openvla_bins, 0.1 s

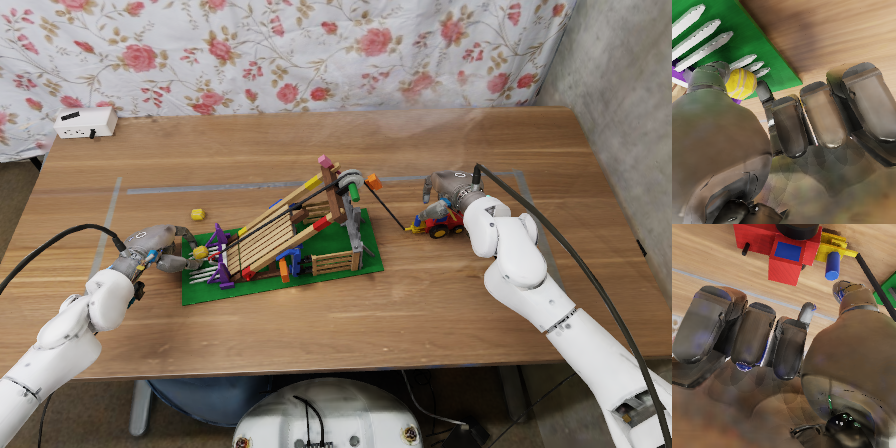R 196 -36 990, -19 42 89, -30 84 -46, 26, tips -44 -147 239, -41 -180 239, -19 -148 138, 2 -149 134, 22 -157 126. L -314 70 1010, 33 41 85, -43 -74 52, 30, tips -73 148 226, -71 187 226, -35 155 127, -17 158 124, 2 165 116. Camera 896, 0 -56 -83

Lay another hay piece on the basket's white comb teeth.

129 128 129 127 132 121 85 128 128 128 128 128 128 128 128 128 128 128 128 128 128 128 126 123 121 128 128 128 87 128 128 128 128 128 128 128 128 128 128 128 128 128 128 128
